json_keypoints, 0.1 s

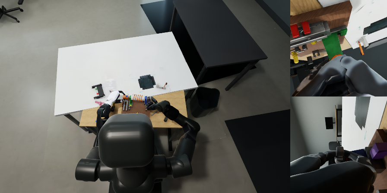R 514 -101 98, 92 39 -7, -7 0 -100, 11, tips -22 111 162, -23 144 179, -27 98 112, -46 102 113, -63 103 107. L 523 96 97, 9 -88 -46, 95 -6 31, 29, tips 47 108 158, 49 161 162, 42 111 102, 62 113 95, 77 117 89. Camera -27 -37 1125, 47 -3 -88, -4 -100 2
{"right": {"points": [404.2, -148.2, 105.8, 515.5, -101.3, 113.2, 513.2, -101.4, 82.1], "thumb": [-21.9, 111.3, 161.5], "index": [-23.1, 144.1, 179.2], "middle": [-27.0, 97.6, 111.9], "ring": [-46.4, 102.4, 113.5], "little": [-63.5, 102.8, 107.1]}, "left": {"points": [512.1, 201.5, 152.6, 546.6, 94.1, 105.0, 500.1, 97.2, 89.6], "thumb": [47.4, 108.3, 158.3], "index": [49.5, 161.3, 162.4], "middle": [42.0, 110.9, 102.5], "ring": [61.7, 112.8, 95.1], "little": [77.4, 117.1, 89.0]}}

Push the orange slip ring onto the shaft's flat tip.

{"right": {"points": [402.7, -146.7, 104.6, 513.4, -99.4, 107.0, 512.1, -99.4, 87.0], "thumb": [-21.9, 111.2, 161.6]}, "left": {"points": [505.4, 200.3, 150.0, 529.3, 93.2, 100.5, 510.8, 94.4, 93.0], "thumb": [47.4, 108.1, 158.3], "index": [49.4, 160.9, 162.3], "ring": [61.6, 112.9, 95.0]}}
